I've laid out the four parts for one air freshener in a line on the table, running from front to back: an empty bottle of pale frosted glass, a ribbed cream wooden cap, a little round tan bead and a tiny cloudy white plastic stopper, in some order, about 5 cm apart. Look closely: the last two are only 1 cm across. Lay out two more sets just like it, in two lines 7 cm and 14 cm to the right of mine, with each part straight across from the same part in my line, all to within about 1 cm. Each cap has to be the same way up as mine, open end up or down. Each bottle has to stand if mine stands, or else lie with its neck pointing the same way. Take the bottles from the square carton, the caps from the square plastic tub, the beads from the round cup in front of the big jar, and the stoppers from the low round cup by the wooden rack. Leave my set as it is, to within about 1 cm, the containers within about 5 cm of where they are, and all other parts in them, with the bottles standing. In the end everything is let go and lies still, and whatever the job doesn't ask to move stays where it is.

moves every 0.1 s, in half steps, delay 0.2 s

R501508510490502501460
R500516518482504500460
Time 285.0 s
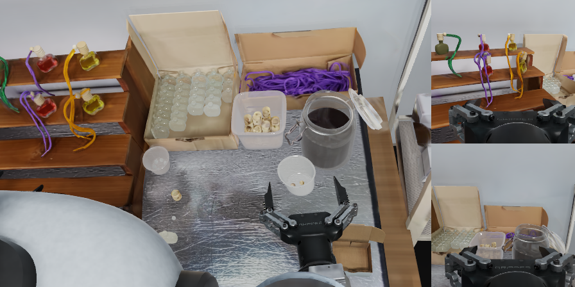C556 R507662334496524597600502503104e509614176 L378664347538526589592497462103e368619196

R499518536472506501460e551552536
R498530548460506502460e562586561
R493522557456504500460
R495520559454506500466
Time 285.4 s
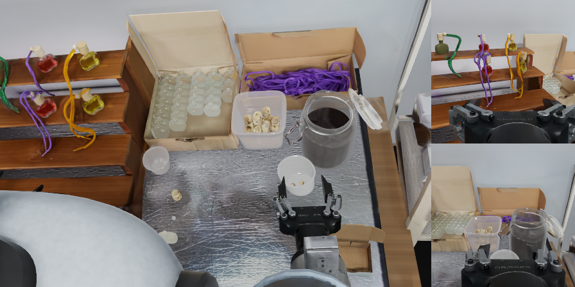C556 R508671339500547588600503498050e517622184 L378664347538526589592497462103e368619196

R497516556454508498481e811548763
R500538544439502491492e804512822
R509554533423502487500e739492854
R528562526410502480500e688462869
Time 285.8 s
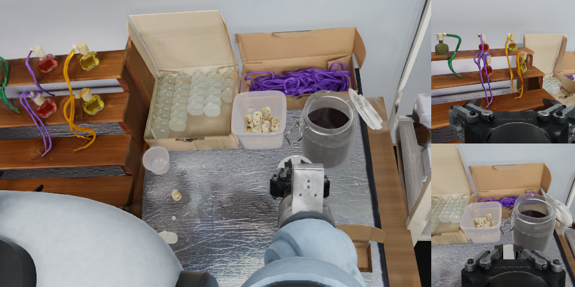C556 R504673349500565576599510492016e540637211 L378664347538526589592497462103e368619196

R542560518402500477500e693356906
R556552515397500473500e667284909
R585544506395504467500e626244872
R615534502396510463500e577236818
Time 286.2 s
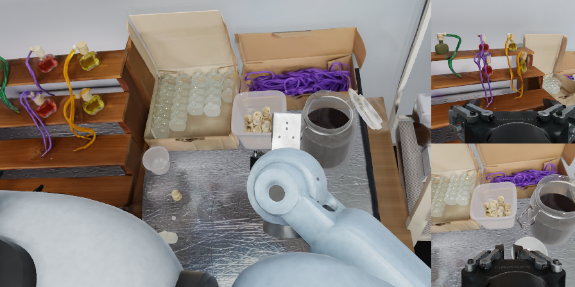C556 R493682354492585552599513495016e562633253 L378664347538526589592497462103e368619196

R631516504414516464500e542266741
R628496515435520466500e517308671
R601482525464518475500e505374596
R551486532493510489500
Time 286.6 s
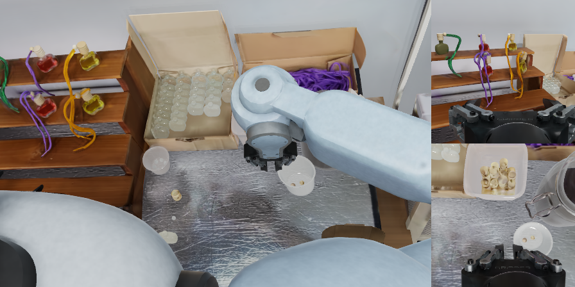C556 R501689350504600506600497492016e572611289 L378664347538526589592497462103e368619196

R508502503
hold
hold
hold
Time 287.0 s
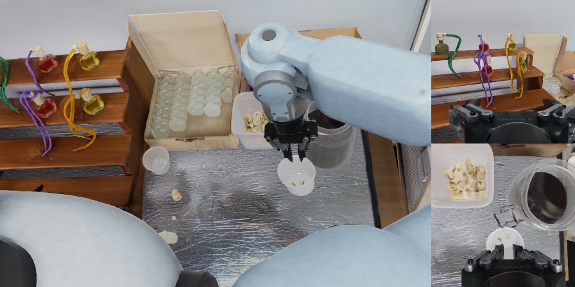C556 R508687354509600502599492488016e572600298 L378664347538526589592497462103e368619196

hold
R502516498502498500500
R504532496
R507562487502500498500e502500498
R511580489e500500500
R513576489
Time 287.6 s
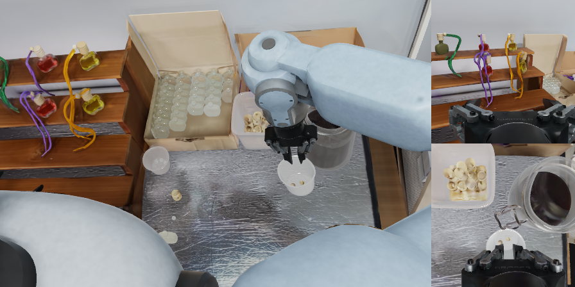C556 R508693355508600505599492489016e572601298 L378664347538526589592497462103e368619196

R510564497
R506546497
R506530497e497484512
R504514500e499478512
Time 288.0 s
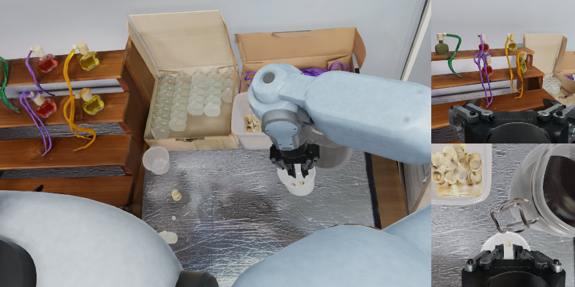C556 R509706354509599505599491489016e571602299 L378664347538526589592497462103e368619196

R506502503
R502500502502500500490
R500502500502500500490
R500502498500500500494
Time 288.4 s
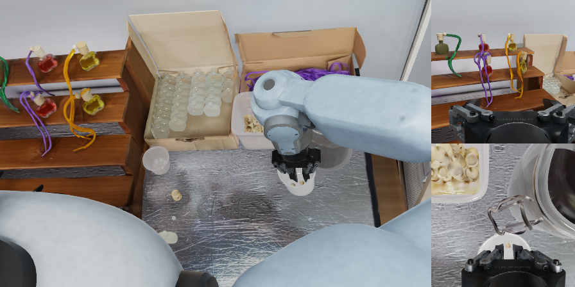C556 R510708354509599505599491489012e571600300 L378664347538526589592497462103e368619196

Re501488506
Re501488506
hold
hold
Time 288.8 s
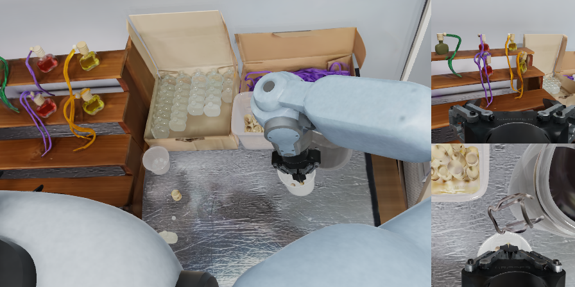C556 R510708353509599505599491489002e571600301 L378664347538526589592497462103e368619196

hold
hold
R500500500500500500514
R500500502500500500514
R500500500500500500510
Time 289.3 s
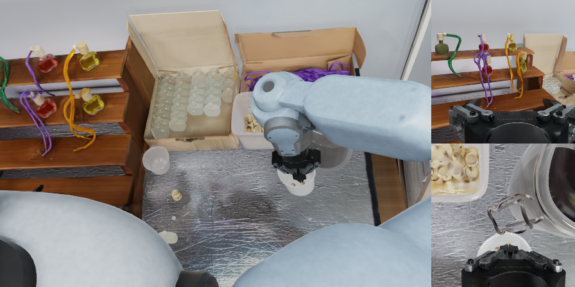C556 R510708354509599505599491489005e571599301 L378664347538526589592497462103e368619196

hold
hold
hold
hold
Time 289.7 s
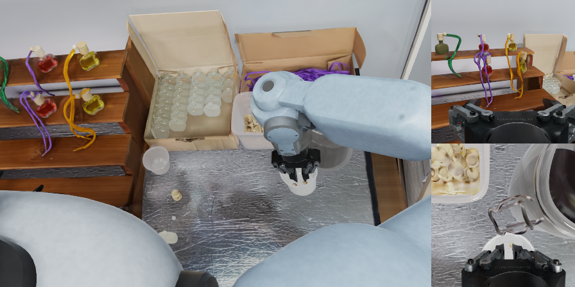C556 R510708354509599505599491489015e571599301 L378664347538526589592497462103e368619196

R500480498
R498460496
R492430503
R488414503e510450503
R490424505e509448505
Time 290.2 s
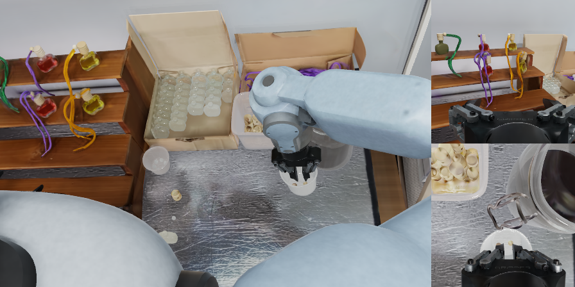C556 R510702352510599503599491488015e572596301 L378664347538526589592497462103e368619196

R496444504
R498472500
R498490502
hold
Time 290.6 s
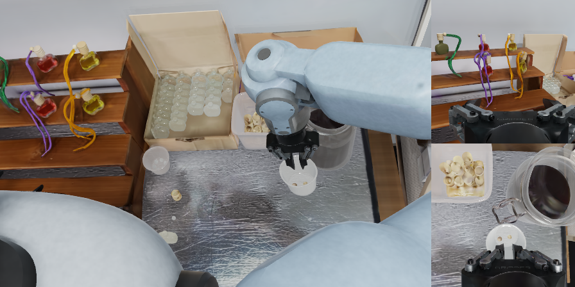C556 R508690353510599505599491489015e573589301 L378664347538526589592497462103e368619196

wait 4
R498510500499506508500
R498522500495512514500
R500544498490520523500
R498560498487526533500
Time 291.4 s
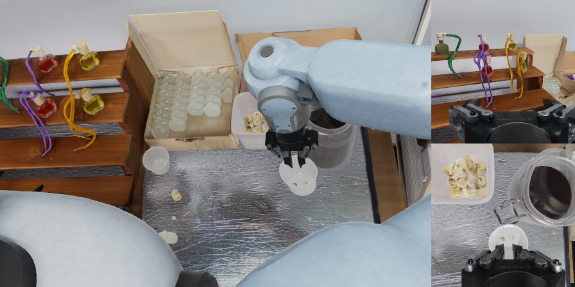C556 R507692353504600503599496485015e574590299 L378664347538526589592497462103e368619196

R502572496490520523500
R504578496493512511500
R493558493497504506500
R499540494
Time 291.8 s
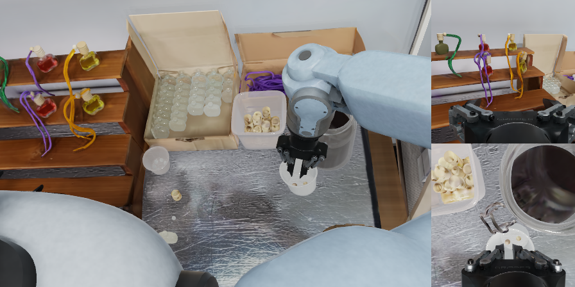C556 R506705353487599498595512472015e576594295 L378664347538526589592497462103e368619196

R498518498
R498508498
R498504498498500500491
R498504498498500500491
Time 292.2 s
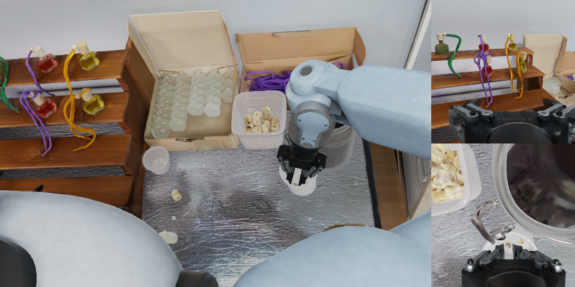C556 R506709352486599498595513471015e575596296 L378664347538526589592497462103e368619196

R498504498500500500494
R500504498
R500504496
R500502496
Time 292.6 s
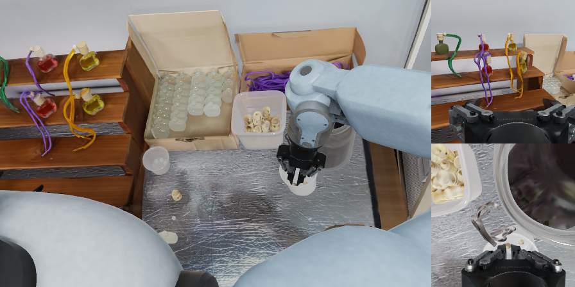C556 R506709352486599498595513471009e575596296 L378664347538526589592497462103e368619196

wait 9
R502482498
R504464500
R509426507
R511398513
R487400489504488498500
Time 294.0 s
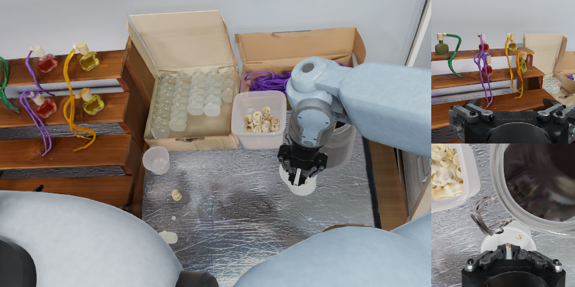C556 R507704350486599495595512470009e576594294 L378664347538526589592497462103e368619196

R462414459504478496500
R433460430502472496500
R425498420501470494500
R415518405499466494500
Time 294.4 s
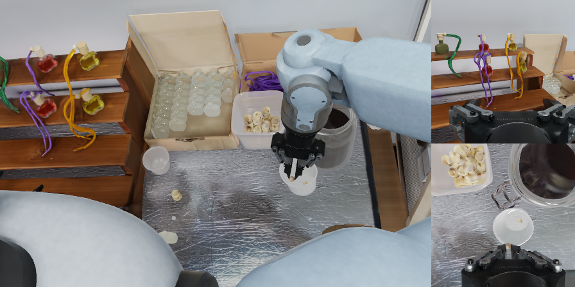C556 R502688344490599496598509481009e577589294 L378664347538526589592497462103e368619196

R415520405499466494500
R417520407499466494500
R420520409499468494500
R424530412499470494500
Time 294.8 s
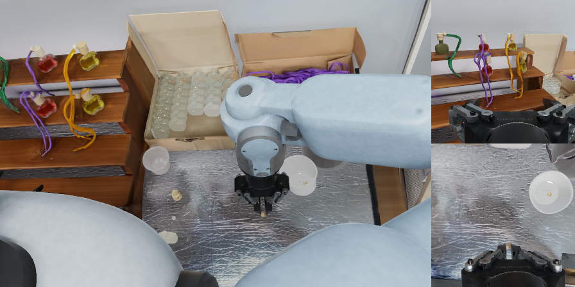C556 R485693325496600494600504505009e570595303 L378664347538526589592497462103e368619196

R426542416499470494500
R455558446498482496500e441524554
R482566478498492498500e463508531
R507550507
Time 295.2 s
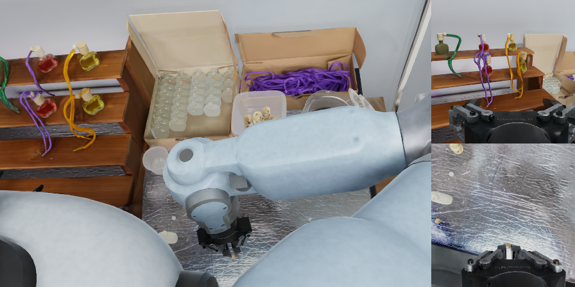C556 R470702308500600492597502523009e559603313 L378664347538526589592497462103e368619196

R503532506
R501514506
R500504504e497486510
R500500504e497486510
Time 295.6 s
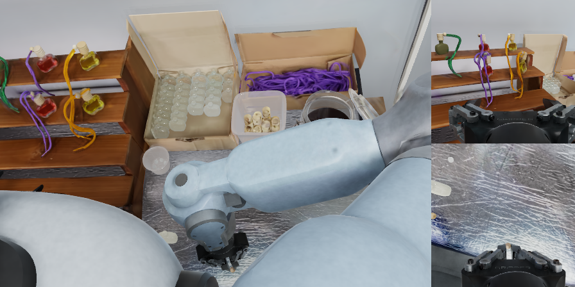C556 R471710309502600493597500524009e555605316 L378664347538526589592497462103e368619196

R501498506
R500498504
R500500504
R500500504
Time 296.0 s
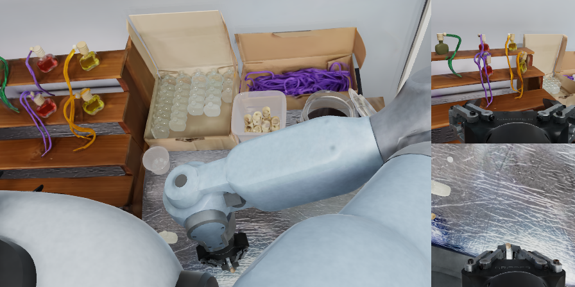C556 R471710309502600493597500524009e555604317 L378664347538526589592497462103e368619196

R500500504
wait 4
R500500502500500500507
R500500502500500500507
R500500500500500500505
R498498496
R498498496
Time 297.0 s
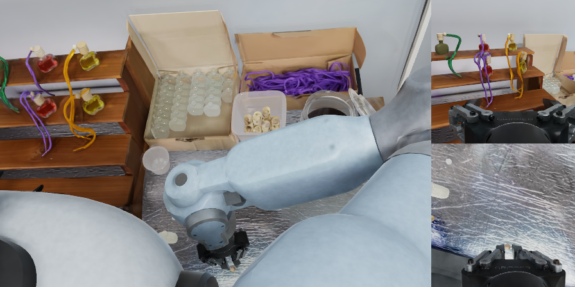C556 R471710309502600493597499523014e555604317 L378664347538526589592497462103e368619196

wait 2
R500480500
R500460502
R523448534504504498500
R548448560504506496500e532430495
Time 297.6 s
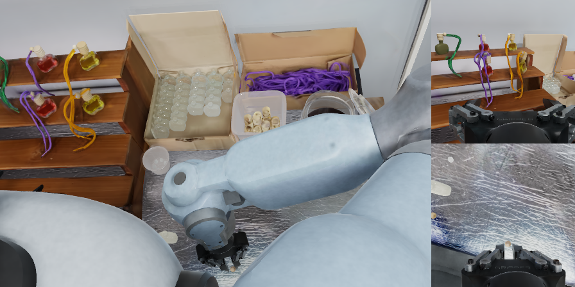C556 R471706309502600492597500524015e556600317 L378664347538526589592497462103e368619196

R566454584505510493500e537422489
R575462596505510491500
R581466597505512491500
R579464599507512491500
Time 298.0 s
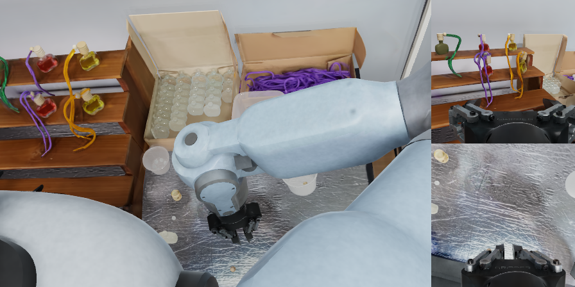C556 R483697322506600494598495519015e562589316 L378664347538526589592497462103e368619196

R579464597505512490500
R579466597505512490500e511444493
R577468596505512491500e506444495
R576470588505510491500
